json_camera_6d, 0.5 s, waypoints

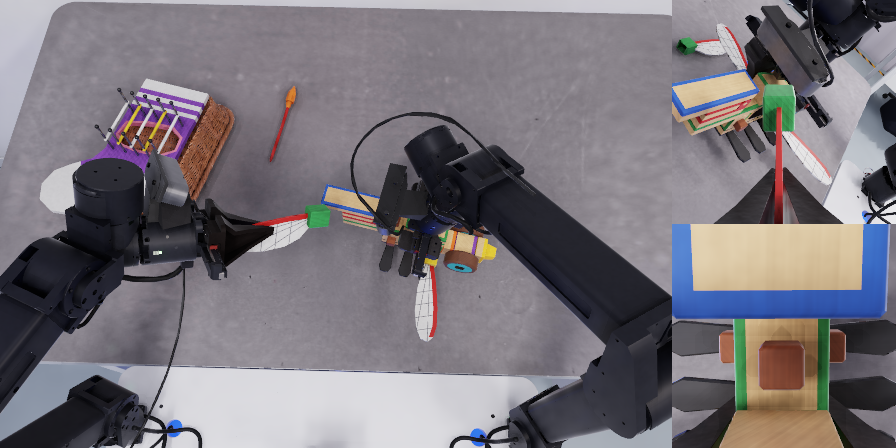R 120 12 787, -20 27 94, 27 -91 32, 31. L -89 9 619, 89 -7 44, 42 48 -77, 3. Camera 824, 0 -39 -92
{"right": {"position": [0.120, 0.012, 0.787], "rotation": [-0.943, -0.315, -0.106, 0.269, -0.910, 0.317], "gripper": 0.031}, "left": {"position": [-0.089, 0.009, 0.619], "rotation": [0.155, -0.876, -0.457, 0.421, 0.477, -0.772], "gripper": 0.003}}

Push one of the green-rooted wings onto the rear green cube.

{"right": {"position": [0.117, 0.005, 0.746], "rotation": [-0.935, 0.289, -0.208, -0.327, -0.927, 0.185], "gripper": 0.016}, "left": {"position": [-0.082, -0.021, 0.652], "rotation": [0.055, -0.962, -0.266, 0.299, 0.270, -0.915], "gripper": 0.000}}
